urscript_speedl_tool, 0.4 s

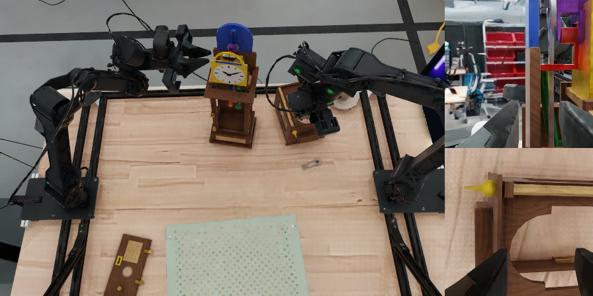R 199 829 479, -16 97 17, -24 -21 95, 33. L -68 704 567, 95 -25 -18, -18 0 -98, 20. Camera 1009, -3 91 41, 100 4 0

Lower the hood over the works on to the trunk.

speedl(in_tool([-0.032, -0.017, 0.037, 0.24, -0.14, 0.09]), a=5) # right
rq_move(147) # right
speedl(in_tool([0.000, 0.000, 0.000, 0.00, 0.00, 0.00]), a=5) # left
rq_move(189) # left
